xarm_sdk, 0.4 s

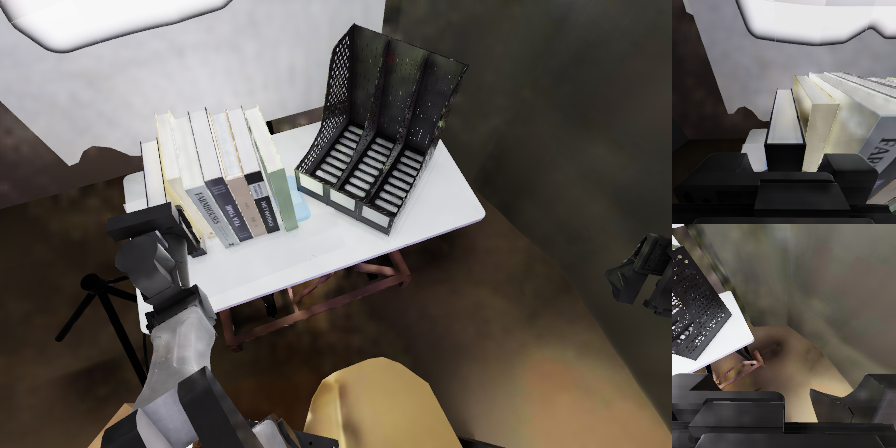R 337 -247 218, 75 -1 -66, -1 -100 0, 73. L 341 527 130, 85 48 -20, 49 -87 -1, 30. Camera 93 168 744, 44 8 -90, 19 -98 0
right.set_servo_cartesian([337.2, -247.5, 218.4, -180.0, -48.5, -0.5])
right.set_gripper_position(843)
left.set_servo_cartesian([340.8, 526.8, 130.3, -176.5, -78.5, 25.9])
left.set_gripper_position(344)

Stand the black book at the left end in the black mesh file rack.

right.set_servo_cartesian([337.1, -247.5, 218.3, -180.0, -48.4, -0.5])
left.set_servo_cartesian([338.9, 527.8, 135.1, -176.3, -78.5, 25.3])
left.set_gripper_position(0)
